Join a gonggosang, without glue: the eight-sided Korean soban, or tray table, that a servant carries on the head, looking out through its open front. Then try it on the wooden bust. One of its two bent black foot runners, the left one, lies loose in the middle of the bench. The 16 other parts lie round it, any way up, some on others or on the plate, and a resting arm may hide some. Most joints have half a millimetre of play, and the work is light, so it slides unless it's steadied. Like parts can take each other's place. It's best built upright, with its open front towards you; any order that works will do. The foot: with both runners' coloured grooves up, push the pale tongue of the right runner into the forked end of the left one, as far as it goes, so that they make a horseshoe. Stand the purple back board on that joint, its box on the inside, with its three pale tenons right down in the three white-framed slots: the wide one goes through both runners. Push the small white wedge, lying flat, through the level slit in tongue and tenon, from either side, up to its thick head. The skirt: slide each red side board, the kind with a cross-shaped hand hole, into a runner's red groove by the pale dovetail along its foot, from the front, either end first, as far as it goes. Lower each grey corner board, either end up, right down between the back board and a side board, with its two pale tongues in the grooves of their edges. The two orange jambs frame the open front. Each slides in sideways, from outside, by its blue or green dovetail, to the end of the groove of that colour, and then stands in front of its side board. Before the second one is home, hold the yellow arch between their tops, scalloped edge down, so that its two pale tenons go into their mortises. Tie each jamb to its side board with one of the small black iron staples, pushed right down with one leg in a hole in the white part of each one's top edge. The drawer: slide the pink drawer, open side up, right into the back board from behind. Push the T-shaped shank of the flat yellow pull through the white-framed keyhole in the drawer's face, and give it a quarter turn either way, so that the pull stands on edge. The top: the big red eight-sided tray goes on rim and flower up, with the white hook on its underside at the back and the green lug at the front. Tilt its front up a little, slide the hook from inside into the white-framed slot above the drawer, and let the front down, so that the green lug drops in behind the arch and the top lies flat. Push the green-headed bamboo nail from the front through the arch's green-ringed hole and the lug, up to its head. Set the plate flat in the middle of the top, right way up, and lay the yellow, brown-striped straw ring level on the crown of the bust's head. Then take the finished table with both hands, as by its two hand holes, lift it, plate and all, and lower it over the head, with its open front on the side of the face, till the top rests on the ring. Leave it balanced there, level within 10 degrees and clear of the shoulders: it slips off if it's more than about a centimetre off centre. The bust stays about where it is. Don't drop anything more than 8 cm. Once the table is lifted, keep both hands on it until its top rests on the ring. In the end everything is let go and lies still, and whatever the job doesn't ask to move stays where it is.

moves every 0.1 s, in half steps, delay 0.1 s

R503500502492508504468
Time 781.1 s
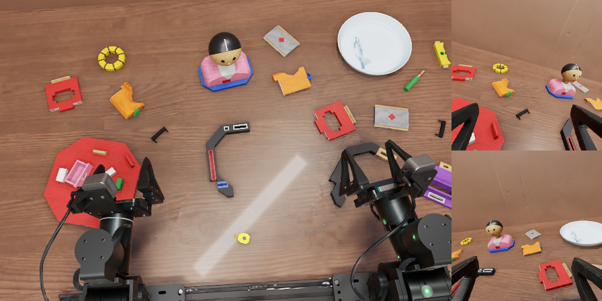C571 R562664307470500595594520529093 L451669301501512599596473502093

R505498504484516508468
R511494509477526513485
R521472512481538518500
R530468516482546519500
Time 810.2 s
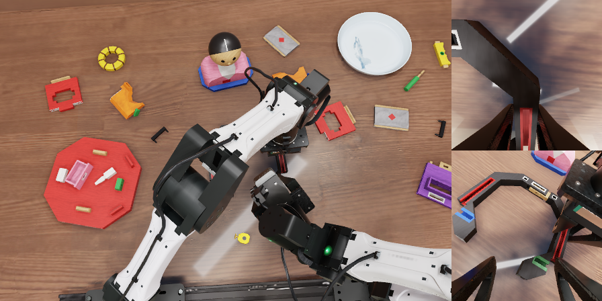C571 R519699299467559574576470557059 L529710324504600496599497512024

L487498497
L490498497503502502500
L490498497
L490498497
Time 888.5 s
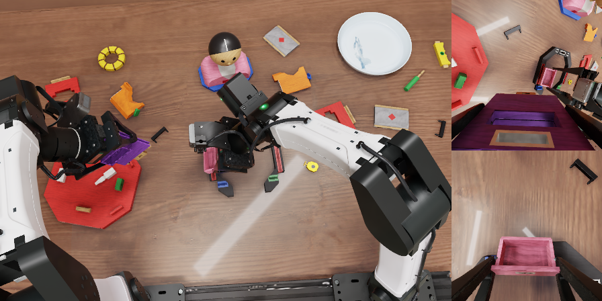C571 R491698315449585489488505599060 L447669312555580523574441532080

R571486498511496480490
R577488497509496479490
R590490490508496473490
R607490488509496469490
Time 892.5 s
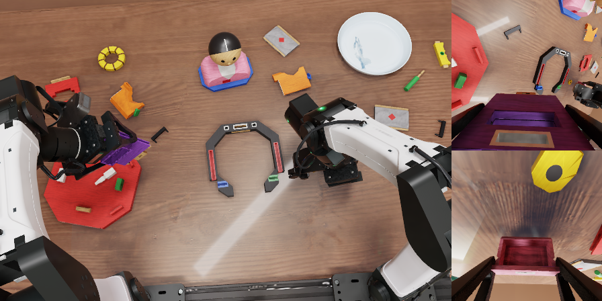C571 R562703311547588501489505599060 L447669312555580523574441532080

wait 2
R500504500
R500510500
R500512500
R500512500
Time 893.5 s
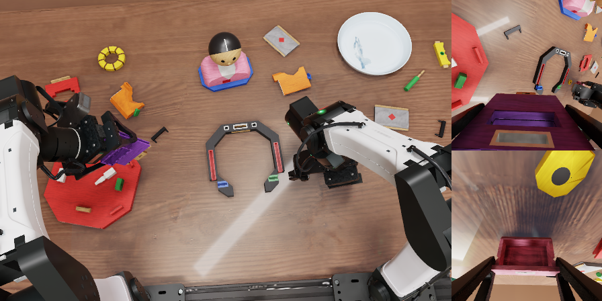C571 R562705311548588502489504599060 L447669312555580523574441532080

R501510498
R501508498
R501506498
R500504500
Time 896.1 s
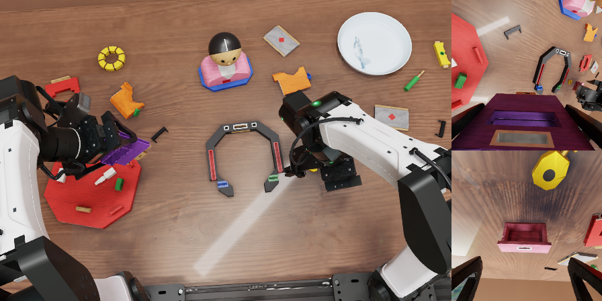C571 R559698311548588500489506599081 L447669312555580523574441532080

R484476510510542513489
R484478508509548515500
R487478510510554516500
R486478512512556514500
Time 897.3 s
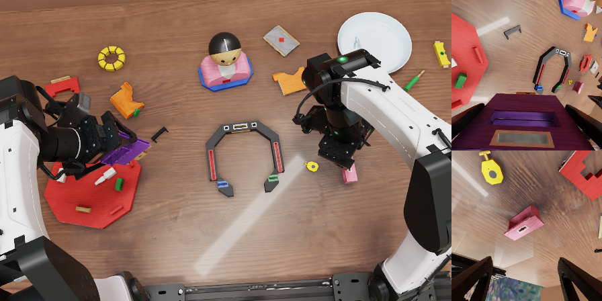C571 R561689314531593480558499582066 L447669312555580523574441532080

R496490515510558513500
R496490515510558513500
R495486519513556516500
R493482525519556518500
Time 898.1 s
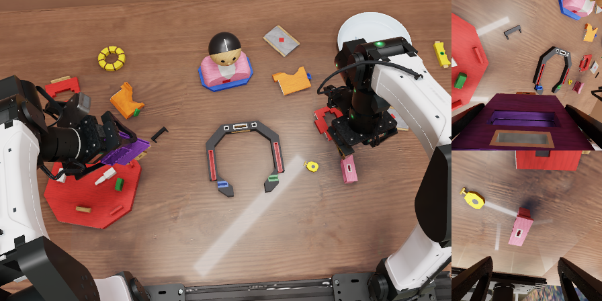C571 R565689316511596475591500540066 L447669312555580523574441532080

R492494497510548513500
R496490499510546513500
R493488499510542513500
R491494495507528508500
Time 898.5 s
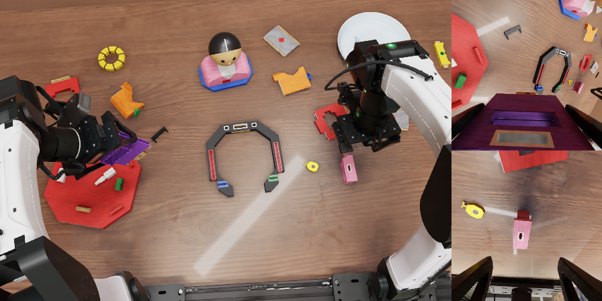C571 R566690316503597476598502521066 L447669312555580523574441532080

R491498493503516505500
R492502494503508502500
R492504494502504501500
R495504493
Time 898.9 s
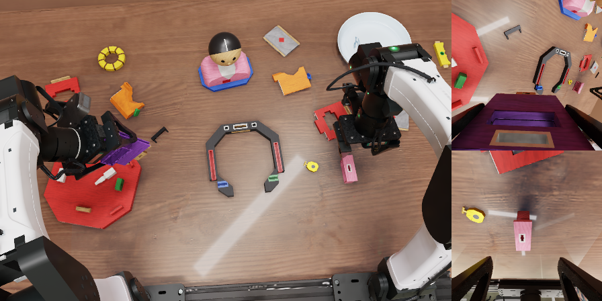C571 R566692315501597476599503513066 L447669312555580523574441532080

R497502495
R495500496
R494496498
R496496499
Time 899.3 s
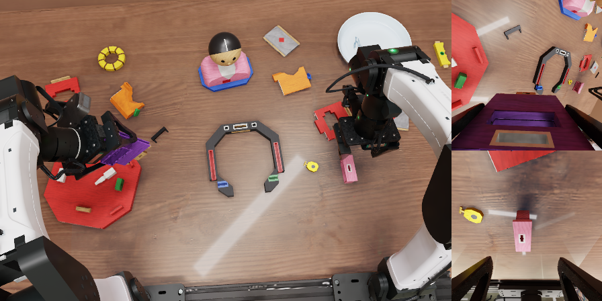C571 R566693315501597475599502512066 L447669312555580523574441532080

R496496499
R496496499
R496496499
R496494499
R497492500
R497494500
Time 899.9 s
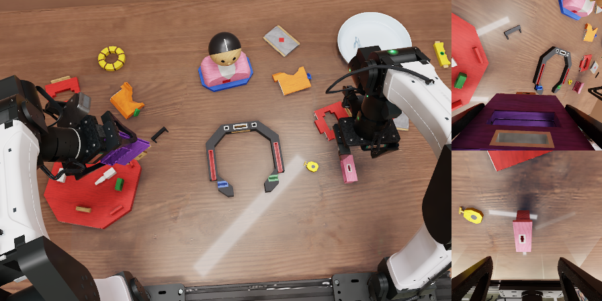C571 R566693314501597475599502512066 L447669312555580523574441532080

R499496502
hold
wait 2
R497520495499498502500
R495536491
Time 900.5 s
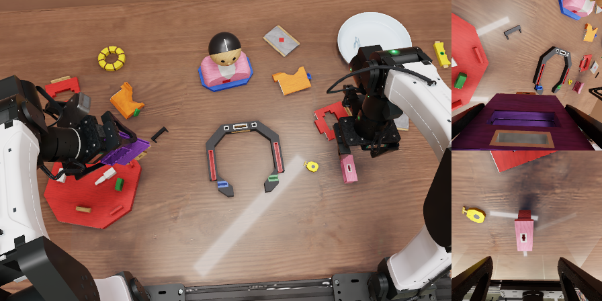C571 R566693315500597477599503511066 L447669312555580523574441532080

R496532489
R497530488
R496530492
R497528488496496499500
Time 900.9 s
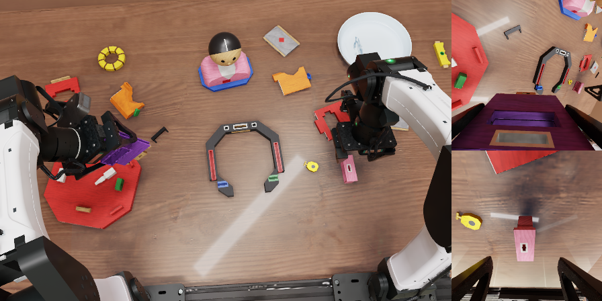C571 R565697314499597477599504511066 L447669312555580523574441532080

R497526490496496499500
R497526490496496499500
R497526490494498501500
R497522490493498499500
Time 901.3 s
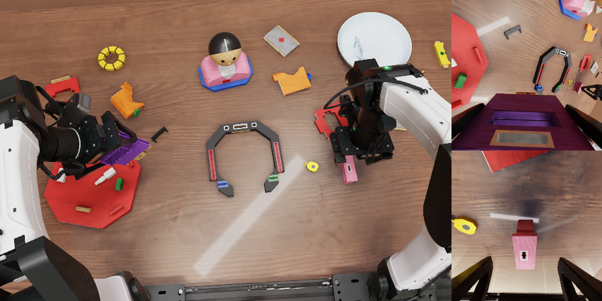C571 R565701313499598478599504511066 L447669312555580523574441532080

R497524490493498499500
R497526490494498498500
R499524489493498499500
R499520492493498499500
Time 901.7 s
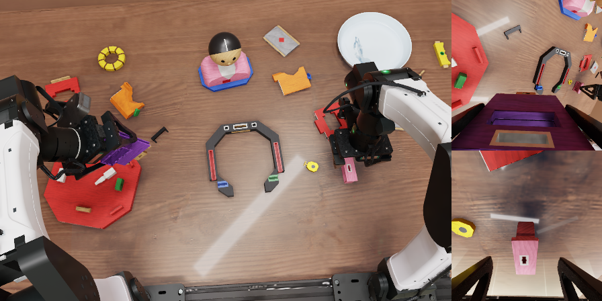C571 R565702312498598478599504511066 L447669312555580523574441532080

R498516493493498499500
R499516494493498499500
R501516493493498499500
R501514493493498499500
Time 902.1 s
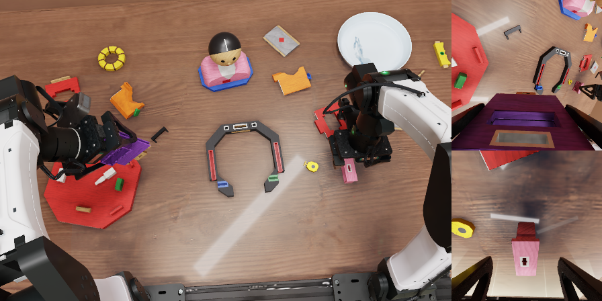C571 R565703312498598478599504512066 L447669312555580523574441532080

R499514494494498498500
R498508496
R500504497
hold
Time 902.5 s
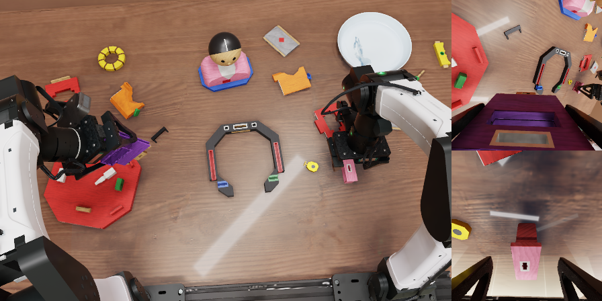C571 R565704311499597476599504512066 L447669312555580523574441532080

hold
hold
R500502500500498500460
R500500500500498500460
R500500500500500500460
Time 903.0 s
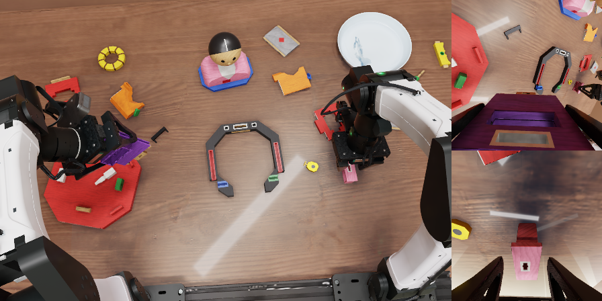C571 R565704311499597475599504512045 L447669312555580523574441532080

R500500500500500500473
R500500500500500500477
R500500500500500500477
R500500500500500500477
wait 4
R498474512504500501490 L509502505511510499490
R497448523512500502490 L520504511523518500490
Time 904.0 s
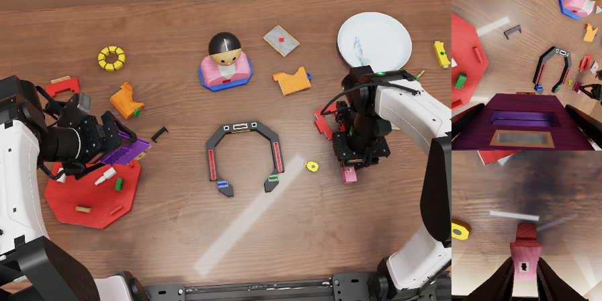C571 R565704311499597475599504512023 L447669312555580523574441532080

R497430526513500503490 L534506509533526501490
R495420532516500502490 L546510500538532497490
R481410531522494515490 L559516496538534494490
R467406532527490524490 L567518497539536493490
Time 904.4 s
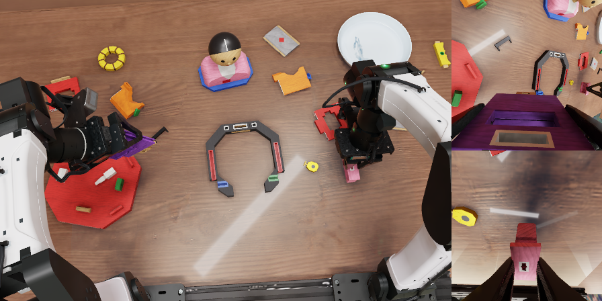C571 R565699311499596473599504512023 L450668314555578530578439517080

R448404533528488532490 L569516496535534492490
R434404535527490534490 L566514494529530492490
R427404534525490536490 L562514493526528493490
R446426526522494527490 L546512490518520494490
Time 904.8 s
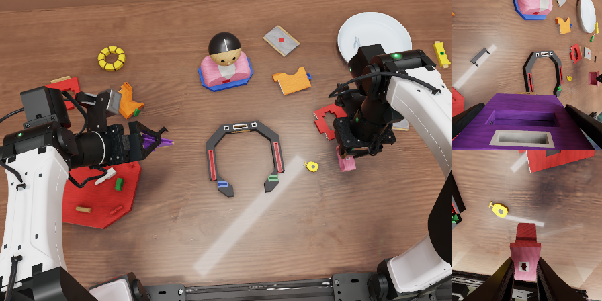C571 R559688314489598481597515517023 L459670314561570536578438488080

R442426525520496529490 L546516490516518492490
R434424525520498529490 L551516494518518494490
R421414529522496533490 L560520492519520492490
R439426523519500528490 L546516488511514493490
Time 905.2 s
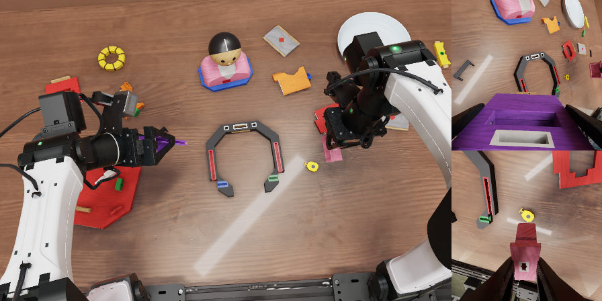C571 R552682316479597486595524521023 L465671315564566539576440476080

R434430525520500529490 L548518487512516492490
R427434531522500533490 L556520494516518492490
R419430535525498536490 L563522491518520494490
R427448524520498536490 L571532488516524492490
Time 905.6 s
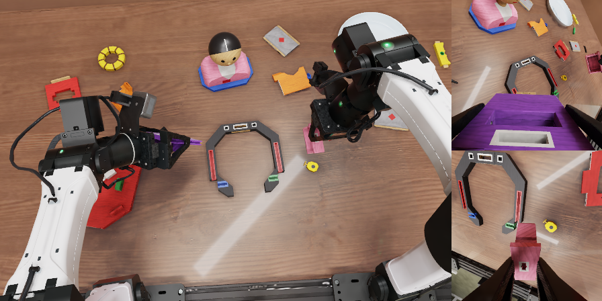C571 R541677320467594491590535527023 L473672316569560541572445459080

R439466510512498533490 L578540488518526494490
R457474499507500526490 L562540483508520493490
R471500485496500515490 L562548486508520496490
R478518483488502508490 L569552494517520498490
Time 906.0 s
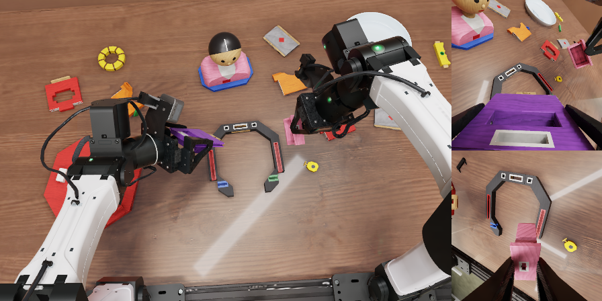C571 R533676322455589495584544531023 L484674317575552541566453441080

R484512488491502505490 L580552492523526500490
R489506494493504505490 L578558485520526503490
R491498498496504505490 L576556488523526503490
R493494499499504504490 L576556491528526504490
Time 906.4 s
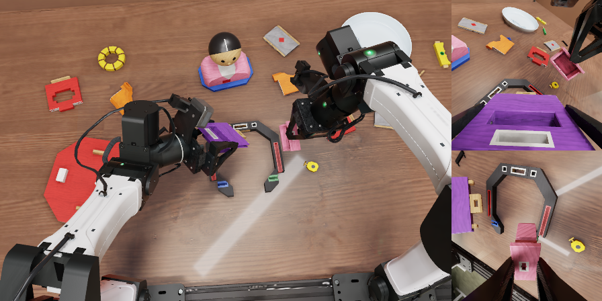C571 R531678320455589492584546530023 L498677318582543539554466424080

R493494499 L573546494528528504490
R494494501 L570534499529528502490
R496494499 L567526502534528502490
R496496499 L569518506540530501490
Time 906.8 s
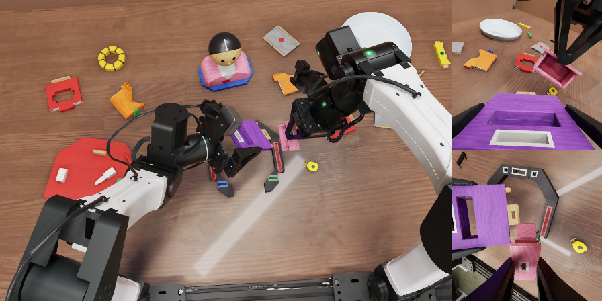C571 R531678320454588492584547529023 L510681318587535534542481411080

R498496499 L549514503529522502490
R500496500 L543516501527522501490
R500496500 L540514501530524501490
R500496500 L541514500528524500490
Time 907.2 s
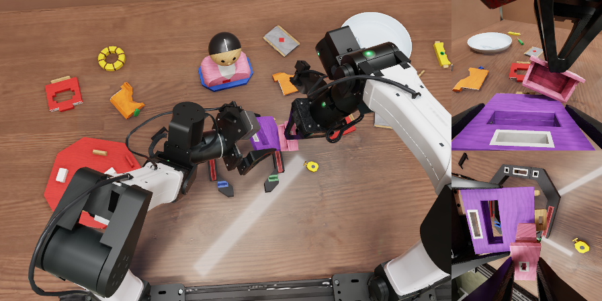C571 R530678320453588492584547528023 L518683320591530529532496405080

R500496500 L539512495528524500490
R500496500 L536512493528522500490
R496492499 L536512493526522500490
R491490498499500507490 L533512491523520500490
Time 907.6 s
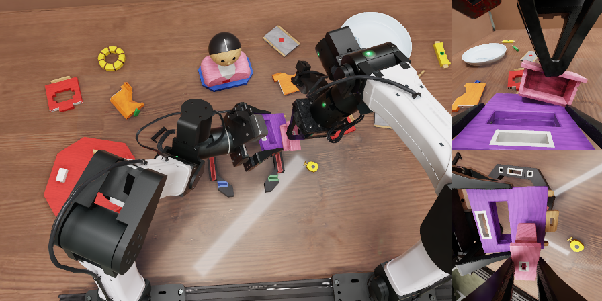C571 R532679321456590493585544528023 L522685321593526525523509403080

R487488497498498509490 L530512488517518501490
R484488495497498510490 L526516483516518502490
R482486494497498510490 L523522477518520504490
R481486495498498512490 L520526475518520504490
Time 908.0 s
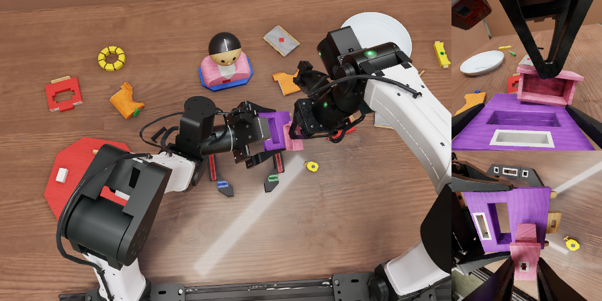C571 R533680321458590493586543527023 L523685321595524521517518403080

R480486497498498512490 L519528477512516504490
R480486497498498512490 L516528477506512505490
R480486497500498513490 L516526480502510504490
R481486498498498512490 L515526481500508503490
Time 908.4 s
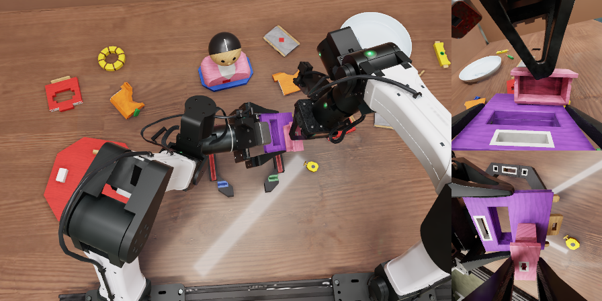C571 R533680321458590493586543527023 L524685320595523519513525404080

R481486498498498512490 L515526481498508503490
R481486498498498512490 L515526481498508503490
R481486498500498513490 L515526481498508503490
R480486499501498511490 L516526482498506503490
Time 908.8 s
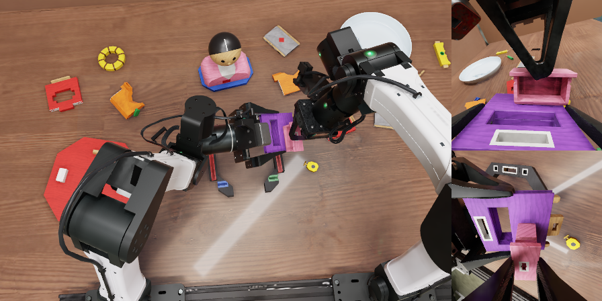C571 R533680320458590492586543527023 L524685320596523518512526404080

R491492495499496504490 L510520487
R502496494498496499490 L505512494499502502490
R505500497500496497490 L501506498
R508502499499496494490 L498500503502498501490
R511476506508496496490 L498498506
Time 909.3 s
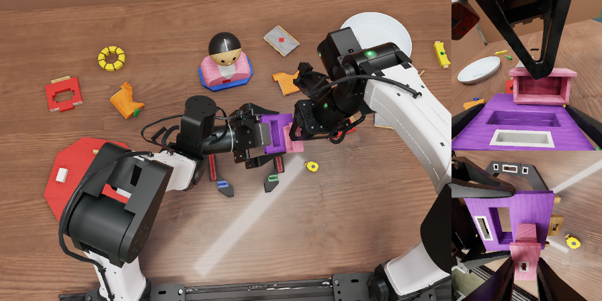C571 R533680320458590492586543527023 L524685320596523517511525404080

R512452514516496500490 L498498506
R511448519518496499490 L499498504
R499458527516494502490 L499496504
R490478525509492502490 L499496504
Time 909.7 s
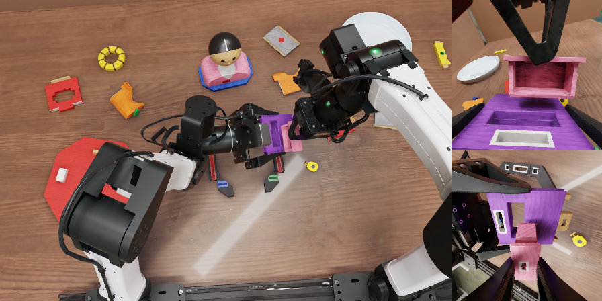C571 R531675319453588492584547528023 L524685320596523517511525404080

R495492522505494497490 L499496504
R495498522504494495490 L499496504
R497502523503494492490 L500496503
R497502526505494494490 L500496503
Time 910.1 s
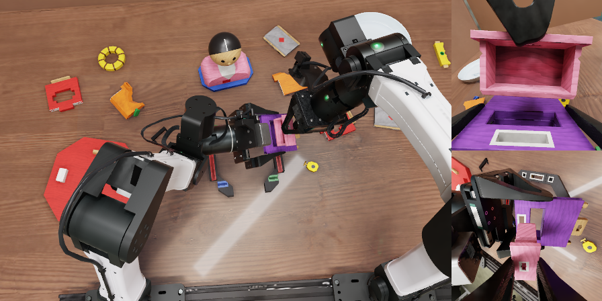C571 R527670321447585492580552531023 L523686320595524518512525404080

R504506524505494491490 L499496502
R512516517504496488490 L500496500
R516526515504498485490
R517532514502500484490
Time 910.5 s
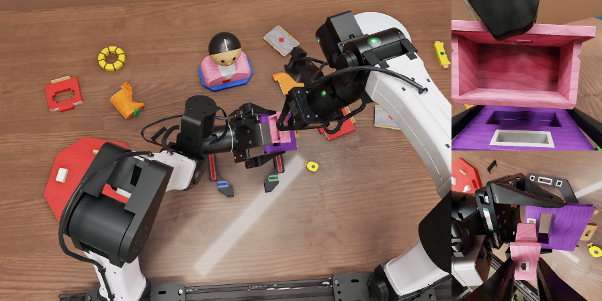C571 R525669321445583491577555532023 L523686320595524518512526404080

R518538512501500483490
R521544506497502482490
R522544507497502482490
R523542506497502482490
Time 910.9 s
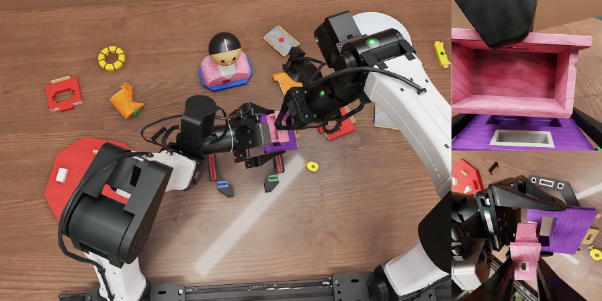C571 R524669322444583492577555533023 L524685320595524519512526404080

R524538509499502482490
R524538509498502480490
R524536509498502480490
R524536509499502482490
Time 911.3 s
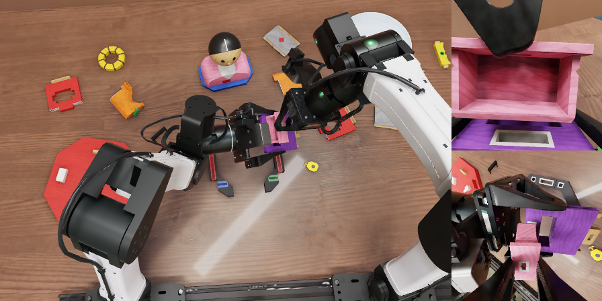C571 R524670321444583491577555533023 L524685320595524519512526404080

R524530509499502482490
R521522506501502486490
R516514505502502488490
R512508504501502493490
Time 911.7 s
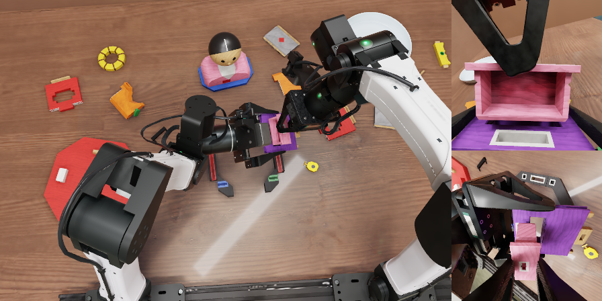C571 R526673322448585490580552532023 L524685320595524519512526404080

R508504503
R504502501
hold
hold
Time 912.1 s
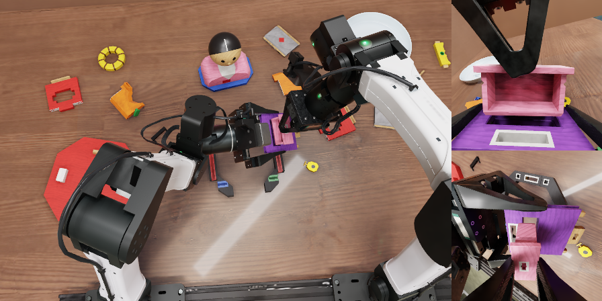C571 R527674322452587491581549532023 L524685320595524519512526404080

hold
R502502501500502503490
R505508504500504503490
R503508502
R502500504
R501496506
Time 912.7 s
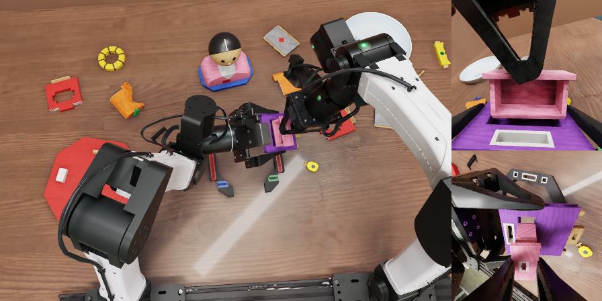C571 R527676322452587491582549531023 L524685320595523519512526404080

R501494506
R499494504
R499494504
R499494504
R499496502
R497496500
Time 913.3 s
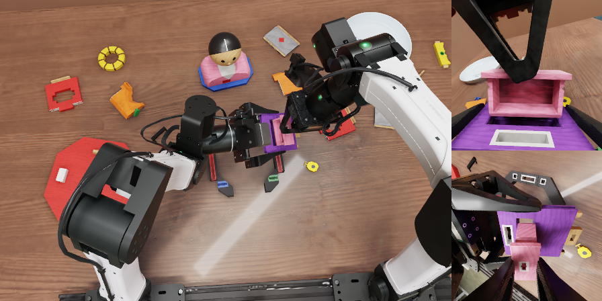C571 R528676323451587492582549530023 L524685320595523519512526404080

R498496499
R498496499
R498496499
hold
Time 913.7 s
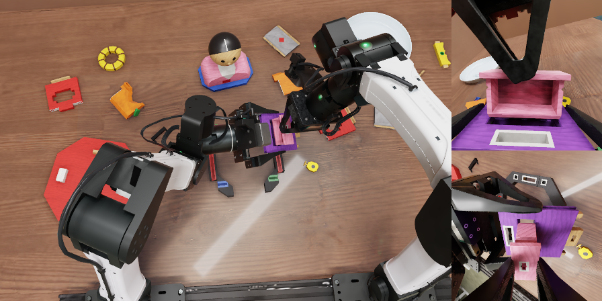C571 R528676323451587492581549530023 L524685320595523519512526404080

hold
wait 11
R498502499499500502490
R494502498498498503490
R491504498
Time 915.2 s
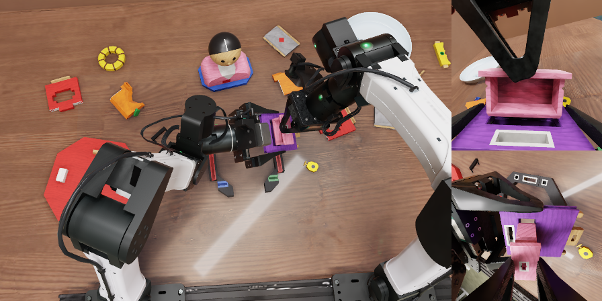C571 R527676323450586492581550530023 L524685320595523519512526404080

R490508500
R493510502
R494514501
R496514499
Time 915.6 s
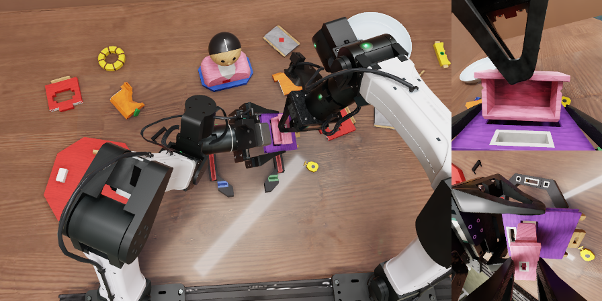C571 R527676323449586492581551531023 L524685320595523519512526404080

R496512499
R496510499
R496510499
R496510499
R496510499
R496510499
R496510499
R497510500
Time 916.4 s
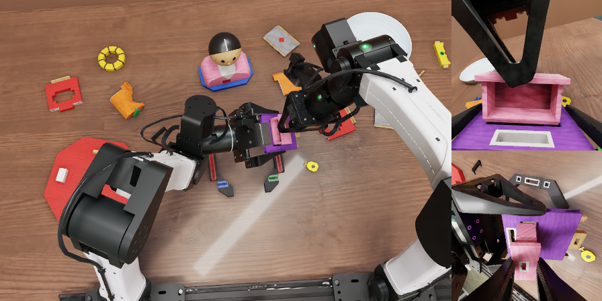C571 R527676323449586492580551531023 L524685320595523519512526404080

R499508502
R500506500
R500504500
hold
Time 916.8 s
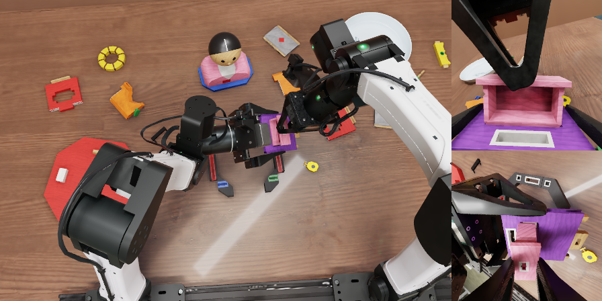C571 R526677323449585491580551530023 L523685320595524519512526404080

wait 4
R504498501
R509494502
R512490502
R513488500500500497490
R512486502
R508486506
R507486508
R505484509507500501490 L499498504
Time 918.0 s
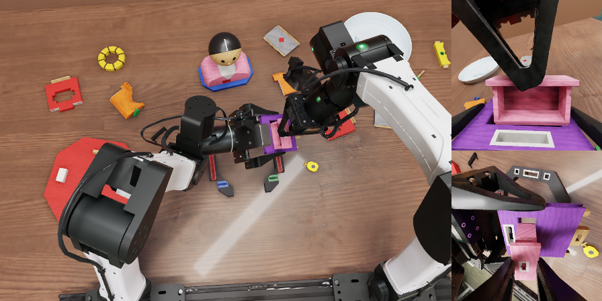C571 R527677321450586488581551528023 L523685320596524518512526404080

R507484511507500501490 L500498503
R507484511507500501490 L500498503
R505484509507498501490
R505484509507498501490 L499498504
R503488505506500499490 L500498503
R503492502
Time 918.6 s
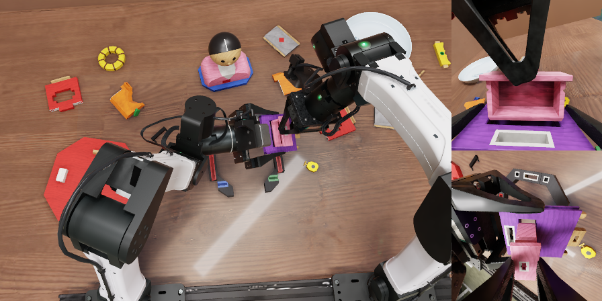C571 R527676322450586490581551530023 L523685320596523518512526404080

R502492501
R500492500
R500492500
R500492500
R500492500
R500494500
R500494500
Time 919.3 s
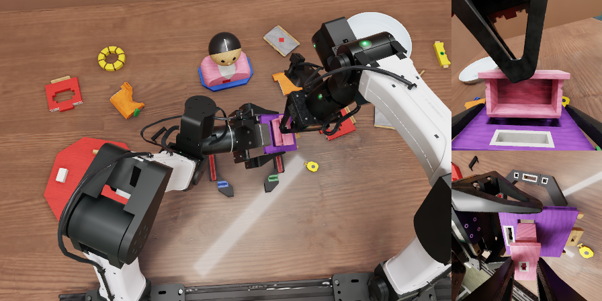C571 R527676323450586490581550530023 L523685320595524518512526404080

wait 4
R496502499
R494504498503500500490
R494504498
R495504496
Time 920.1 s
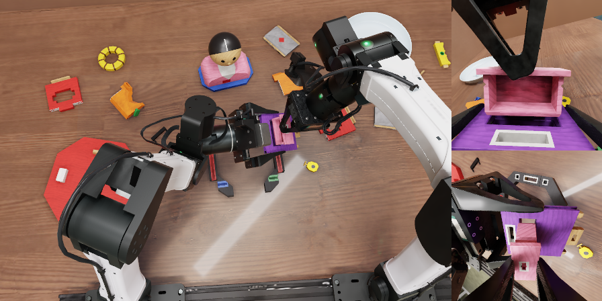C571 R527675323450586492581550531023 L523685320595523519512527404080

R497510495
R497512495
R498512496
R499512494
